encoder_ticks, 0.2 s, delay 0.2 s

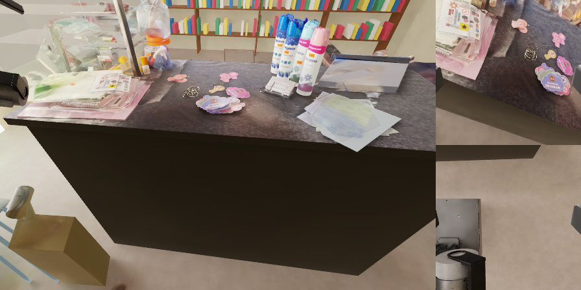R joints 87 35 -18 -91 136 129 46, 246 -490 346, 28 -1 -96, 0 -100 1, 82. L joints -19 71 -61 -107 -62 139 -85, 519 387 356, 79 -1 -61, 28 -88 38, 82. Torso joints 489. Base. Head 9 41. Camera 140 13 394, 74 12 -66, 16 -99 0
3039,2450,1847,1009,3590,3513,2574,82,1831,2855,1358,829,1347,3634,1077,82,489,0,0,2048,2151,2518

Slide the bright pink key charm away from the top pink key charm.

3039,2451,1847,1010,3590,3513,2574,82,1831,2855,1358,829,1347,3634,1077,82,489,21,0,2049,2151,2517
